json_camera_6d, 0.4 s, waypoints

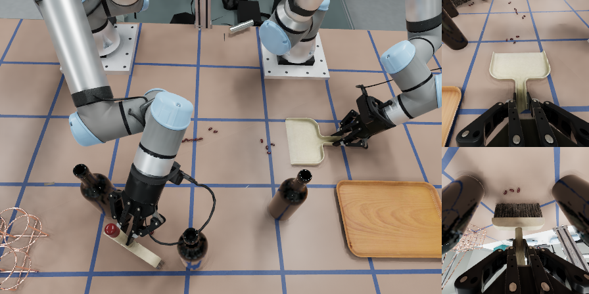R -207 196 626, -38 87 30, 86 46 -21, 20. L 375 -24 929, -59 40 70, 0 -87 50, 27. Camera 801, 4 -49 -87
{"right": {"position": [-0.207, 0.196, 0.626], "rotation": [0.325, -0.181, 0.928, 0.864, 0.455, -0.214], "gripper": 0.020}, "left": {"position": [0.375, -0.024, 0.929], "rotation": [-0.809, -0.294, -0.509, 0.003, -0.868, 0.497], "gripper": 0.027}}

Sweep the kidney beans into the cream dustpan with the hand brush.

{"right": {"position": [-0.203, 0.193, 0.632], "rotation": [0.323, -0.181, 0.929, 0.865, 0.455, -0.212], "gripper": 0.000}, "left": {"position": [0.375, -0.024, 0.929], "rotation": [-0.809, -0.294, -0.509, 0.004, -0.868, 0.496], "gripper": 0.000}}
